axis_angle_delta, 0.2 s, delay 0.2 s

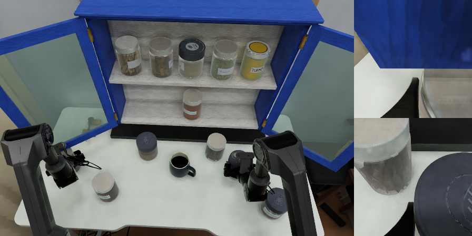R 384 -234 69, 77 1 -63, 1 -100 0, 85. L 376 477 76, 64 43 -63, 56 -83 1, 80. Camera -90 4 965, 62 2 -79, 4 -100 0

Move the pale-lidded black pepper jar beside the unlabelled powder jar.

right position: -0.2 -0.1 -0.3; rotation: -0.22 0.92 -0.33 1.2; gripper: 7.4
left position: -1.7 -2.3 0.8; rotation: -0.63 0.72 0.30 1.0; gripper: 5.4
